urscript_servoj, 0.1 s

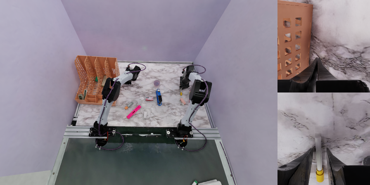R joints -12 119 86 -40 -1 -3, 416 -391 17, 29 -5 -95, -16 -99 0, 22. L joints -30 134 109 -53 -42 -22, 451 169 36, 45 50 -74, 8 -84 -53, 0. Camera -180 34 939, 50 -1 -86, 1 -100 2
servoj([-0.2052, 2.0725, 1.5017, -0.6909, -0.0224, -0.0471]) # right
rq_move(189) # right
servoj([-0.5254, 2.3354, 1.8950, -0.9299, -0.7256, -0.3793]) # left
rq_move(255) # left

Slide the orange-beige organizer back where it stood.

servoj([-0.2099, 2.0933, 1.5085, -0.7201, -0.0150, -0.0522]) # right
servoj([-0.5035, 2.3168, 1.8397, -0.8923, -0.7531, -0.3526]) # left
